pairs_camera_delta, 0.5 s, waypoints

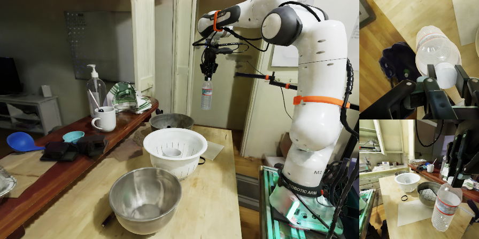R 172 -247 1057, -3 93 37, -77 21 -60, 27. Camera 512, 4 -93 -37

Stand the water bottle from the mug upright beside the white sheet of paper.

position x=-9 y=+103 z=+41 rotation rx=-0.3 ry=-0.8 rz=+0.8 grip=-27
